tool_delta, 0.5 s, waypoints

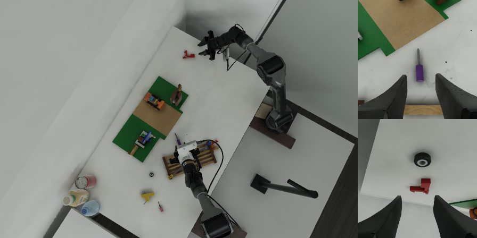R 112 1383 590, -68 73 -1, 4 2 -100, 40. L 12 1392 99, -24 71 66, 94 -1 34, 35. Camera 1440, 0 99 17, 100 0 0

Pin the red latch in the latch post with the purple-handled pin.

R489512516495496501501 L500500500500500500501
